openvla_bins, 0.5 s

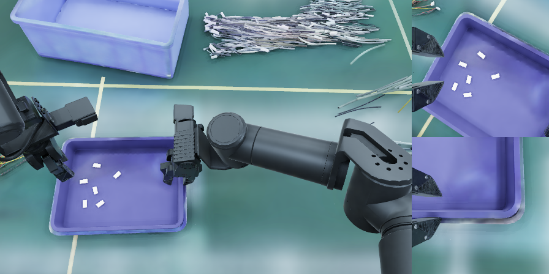R -71 116 843, -17 42 89, 98 4 17, 32. L -332 72 732, -4 42 91, 53 78 -34, 39. Camera 872, 4 -42 -91

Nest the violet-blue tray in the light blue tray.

133 118 107 128 128 128 89 128 128 128 128 128 128 95
